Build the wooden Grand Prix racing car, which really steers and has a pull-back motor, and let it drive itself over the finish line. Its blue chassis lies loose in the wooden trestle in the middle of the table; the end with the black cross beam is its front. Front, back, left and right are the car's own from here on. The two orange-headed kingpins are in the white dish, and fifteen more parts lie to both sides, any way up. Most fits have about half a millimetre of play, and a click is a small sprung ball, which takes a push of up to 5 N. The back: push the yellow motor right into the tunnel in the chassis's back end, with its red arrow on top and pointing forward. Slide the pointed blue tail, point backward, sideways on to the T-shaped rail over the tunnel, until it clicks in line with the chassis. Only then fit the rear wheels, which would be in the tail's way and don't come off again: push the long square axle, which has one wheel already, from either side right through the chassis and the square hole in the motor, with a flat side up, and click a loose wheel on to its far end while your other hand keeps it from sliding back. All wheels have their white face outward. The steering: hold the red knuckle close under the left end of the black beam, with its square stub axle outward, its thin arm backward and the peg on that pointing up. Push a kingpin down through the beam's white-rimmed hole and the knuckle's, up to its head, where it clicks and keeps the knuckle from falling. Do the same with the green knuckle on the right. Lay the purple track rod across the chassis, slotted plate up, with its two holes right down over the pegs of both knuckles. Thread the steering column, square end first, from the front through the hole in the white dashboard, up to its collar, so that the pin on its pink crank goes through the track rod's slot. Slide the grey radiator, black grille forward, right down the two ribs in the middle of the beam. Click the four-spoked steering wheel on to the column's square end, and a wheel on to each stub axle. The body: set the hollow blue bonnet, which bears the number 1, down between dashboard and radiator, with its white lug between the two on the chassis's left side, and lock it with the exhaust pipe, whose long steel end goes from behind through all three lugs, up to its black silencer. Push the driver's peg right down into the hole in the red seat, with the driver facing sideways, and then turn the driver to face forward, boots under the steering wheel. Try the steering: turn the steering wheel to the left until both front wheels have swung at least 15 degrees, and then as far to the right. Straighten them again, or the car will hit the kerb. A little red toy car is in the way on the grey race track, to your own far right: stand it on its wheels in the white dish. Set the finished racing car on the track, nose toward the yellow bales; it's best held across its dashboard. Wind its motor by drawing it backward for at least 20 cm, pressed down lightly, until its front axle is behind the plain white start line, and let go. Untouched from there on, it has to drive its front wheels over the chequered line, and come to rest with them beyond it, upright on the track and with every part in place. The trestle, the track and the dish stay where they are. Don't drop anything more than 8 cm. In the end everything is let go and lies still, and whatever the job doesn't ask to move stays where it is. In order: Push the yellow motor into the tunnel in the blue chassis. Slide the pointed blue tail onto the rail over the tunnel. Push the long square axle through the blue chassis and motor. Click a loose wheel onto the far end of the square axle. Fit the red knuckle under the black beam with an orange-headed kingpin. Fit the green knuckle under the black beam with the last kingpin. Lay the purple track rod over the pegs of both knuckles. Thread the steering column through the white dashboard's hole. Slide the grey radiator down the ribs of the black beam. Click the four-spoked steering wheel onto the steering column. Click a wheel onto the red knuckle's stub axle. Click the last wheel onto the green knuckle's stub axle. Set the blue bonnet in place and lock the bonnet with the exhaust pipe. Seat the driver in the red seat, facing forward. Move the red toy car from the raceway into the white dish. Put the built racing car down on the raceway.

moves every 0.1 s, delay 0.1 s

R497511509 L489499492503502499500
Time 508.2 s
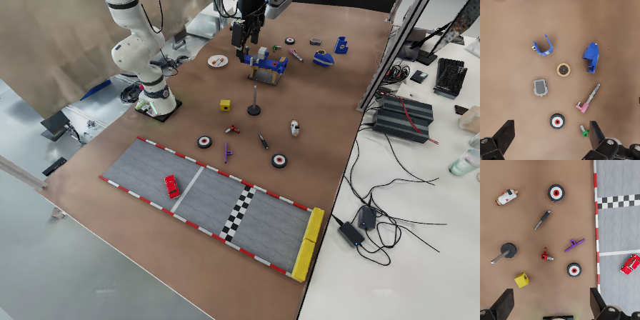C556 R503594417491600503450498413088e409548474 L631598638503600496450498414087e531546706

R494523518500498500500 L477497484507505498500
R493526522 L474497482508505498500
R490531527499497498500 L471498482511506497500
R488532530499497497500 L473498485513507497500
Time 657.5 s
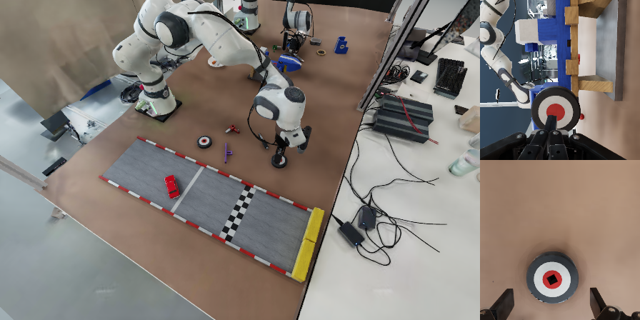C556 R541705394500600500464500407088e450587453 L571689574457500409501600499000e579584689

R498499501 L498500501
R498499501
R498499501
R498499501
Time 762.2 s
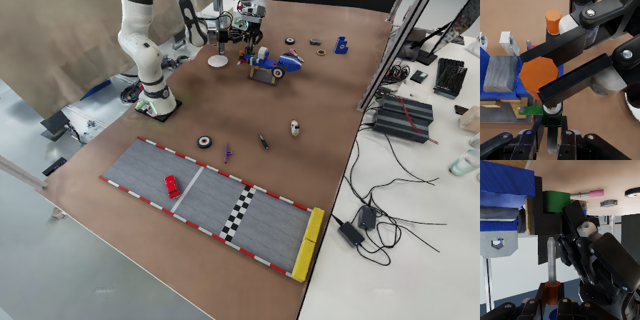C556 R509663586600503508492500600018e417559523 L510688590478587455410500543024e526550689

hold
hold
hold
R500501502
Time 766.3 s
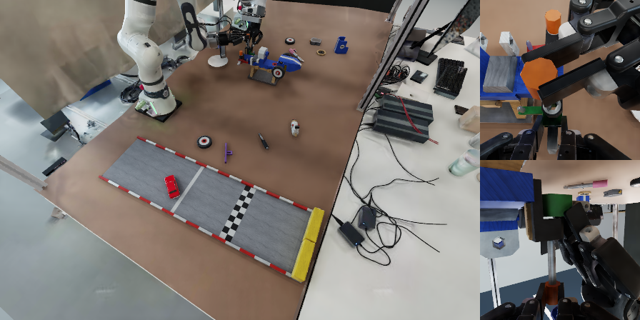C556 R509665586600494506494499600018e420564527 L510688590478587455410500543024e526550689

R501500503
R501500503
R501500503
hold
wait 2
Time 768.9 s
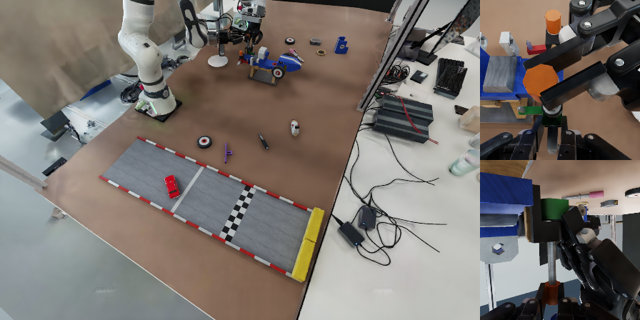C556 R509666586600503507493498600018e418561524 L510688590478587455410500543024e526550689

R500498501
R500498501
R500498501
R500498501
R500498501
R500498501
R500498501
R500498501
R500498501
R500498501
R500498501
R500498501
R500498501
R500499500500499498490
R500499500500499497490
R500503500
R501507500
R501510501
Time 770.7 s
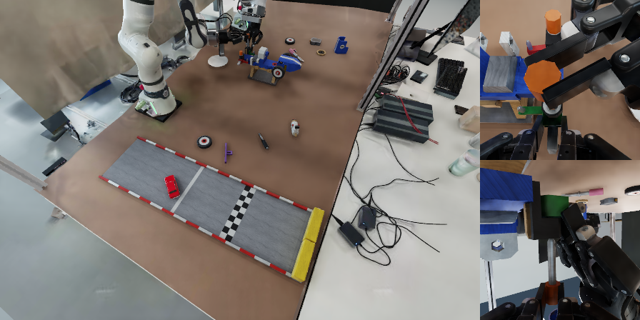C556 R508665586600501507493499600018e418561524 L510688590478587455410500543024e526550689

R502512501
R502514501
R502515501
R502517502
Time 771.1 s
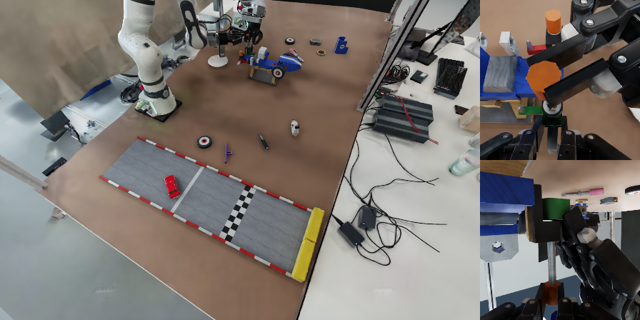C556 R508666586600500508492499600018e419562525 L510688590478587455410500543024e526550689

R502520502
R502520502
R502523501
R502525501
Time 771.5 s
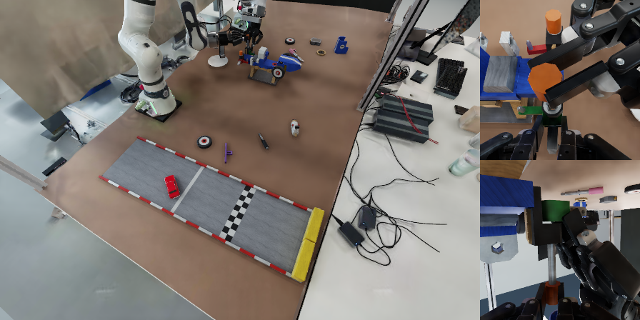C556 R508666586600499508492499600018e420563526 L510688590478587455410500543024e526550689

R501526501
R501527501500500503490
R501527501500500503490
R502525501
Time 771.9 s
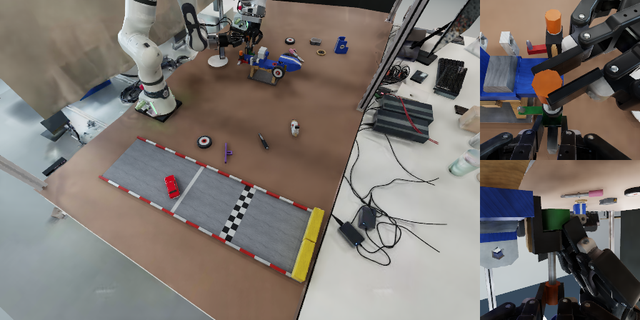C556 R508669586600499508492499600018e421564527 L510688590478587455410500543024e526550689

R502525501 L501498499
R502527501 L501496497
R501526501 L501496496
R502528501500501503490 L501494495499501499490
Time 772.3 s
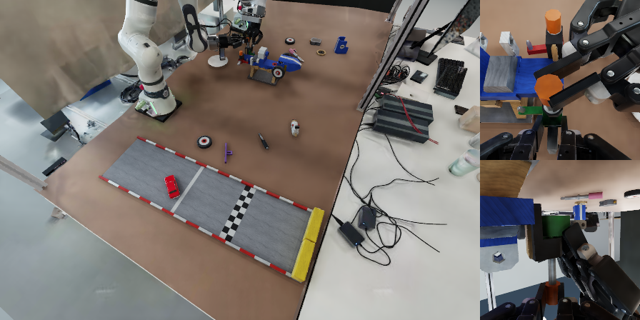C556 R508670586600499508492499600018e422565528 L510688590478587455410500543024e526550689

R502531501500501504490 L501493494
R502533501500500504490 L502492493
R502536501500500504490 L502492493
R502539501500500504490 L502493494
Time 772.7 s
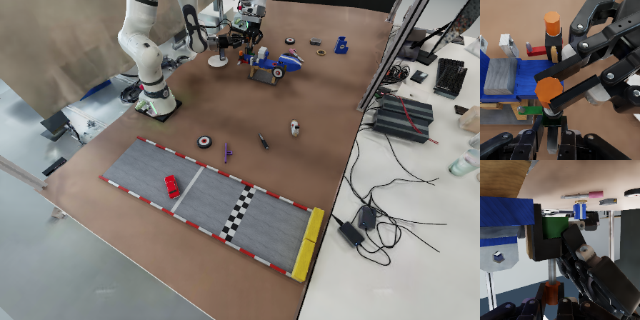C556 R508670586600498508492499600018e422565528 L510688589478587455410501544024e526550689

R502540501500500505490 L502493495
R500500500500500500490 L500500500
hold
hold
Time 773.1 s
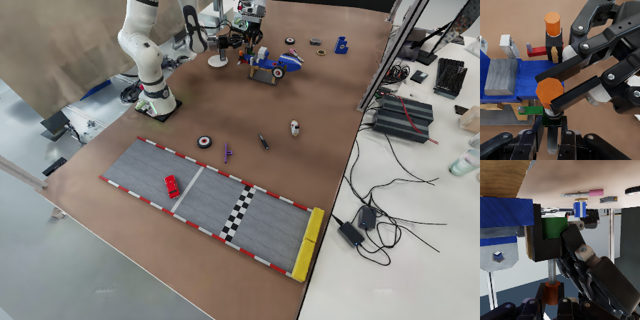C556 R508670586600496508492499600018e422566529 L511688589479587455410501544024e526550689

hold
hold
L500499498
L500499498
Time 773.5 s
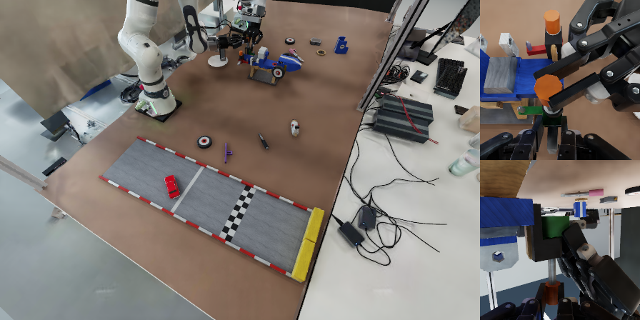C556 R508670586600496508492499600018e422566529 L511688590479587455410501544024e526550689

L500499498
L500499498
L500499498
hold
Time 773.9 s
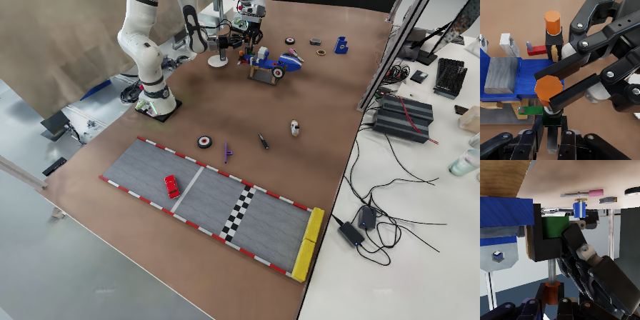C556 R508670586600497508492499600018e422566529 L511688589479587455410501544024e526550689

hold
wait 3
R500505499501500502490 L499500501501500501490
R500510499501500505490 L499500502
R500514499503500505490 L499501502
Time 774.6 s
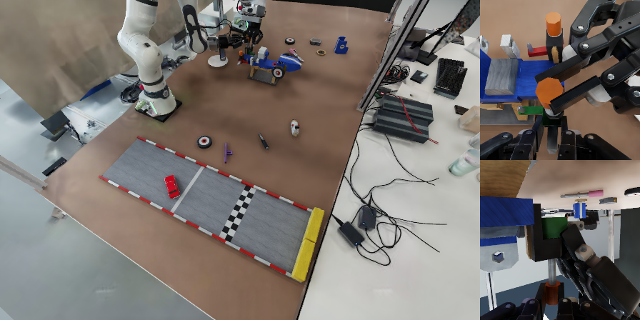C556 R508670586600498508492498600018e421565528 L511688589479586455410501544024e527550688

R499518498504500505490 L499500502
R499522498502500503490 L499501502
R499524498500500503490 L499500502
R499526498 L499501502
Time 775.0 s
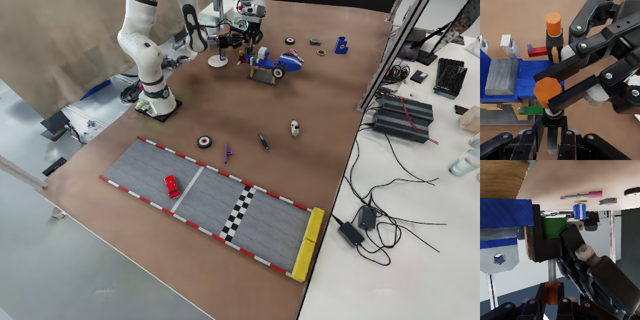C556 R508670586600499508492497600018e421565528 L511688589479586455410501544024e527550688

R499526498496500503490 L499498500
R499526498494500503490 L499496498
R499526498493500505490 L499494497499500500490
R499526498493500508490 L499491495
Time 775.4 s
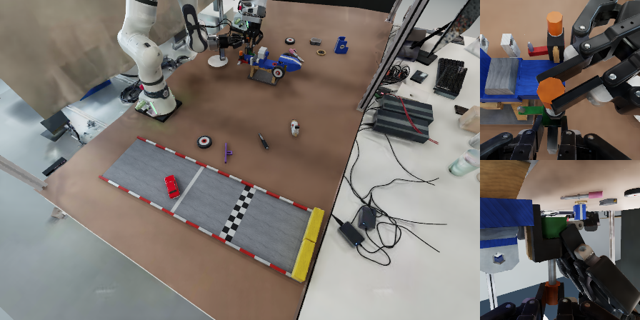C556 R508670586600499508492498600018e421565528 L511688589478587455410499543024e527550688

R499526498495500510490 L499491495
R499526498498500511490 L499491495
R499526497502500510490 L499491495
R498525497504500507490 L500491495
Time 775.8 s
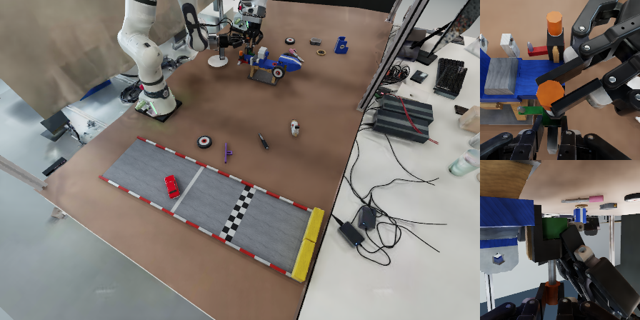C556 R509670586600503508492499600018e421564527 L511688589477587455410499543024e527550689

R497525498503500504490 L500491495
R497525498501500501490 L500491495
R497525499499500501490 L500491495
R497525499497500502490 L500492495
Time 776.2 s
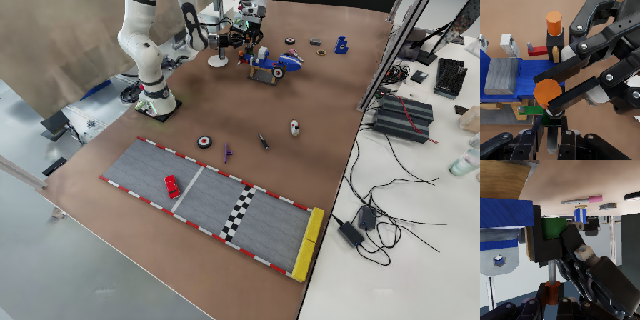C556 R509670586600502508493497600018e420563527 L511688589478587455410500544024e526550689

R498527499497500503490 L499493495
R498528499497500503490 L499494495
R498529499497500504490 L499495495
R497530499497500504490 L499496495
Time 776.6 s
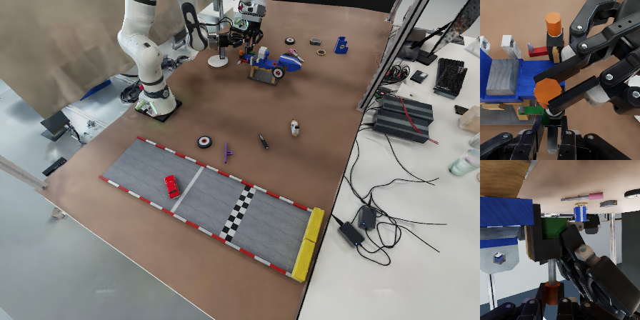C556 R509669586600501507493497600018e420563527 L511687589479587455410501544024e524549690

R497530499497500504490 L499497495
R497531499497499504490 L499497495
R497531499497499504490 L499497495
R497531499497499505490 L499497495
R497532498499499508490 L498501499
R498533498500499511490 L498505502501500501490
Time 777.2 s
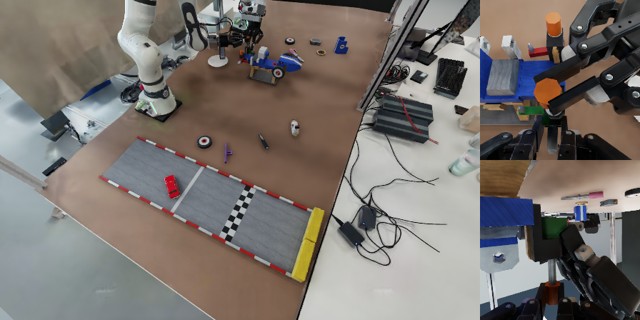C556 R509669586600501507493497600018e420563526 L511687589479587455410500543024e524549690

R498534498500499512490 L498506503
R497534498501499510490 L498504501
R497533498502499507490 L499501499
R496533498503499506490 L499500498500501500490
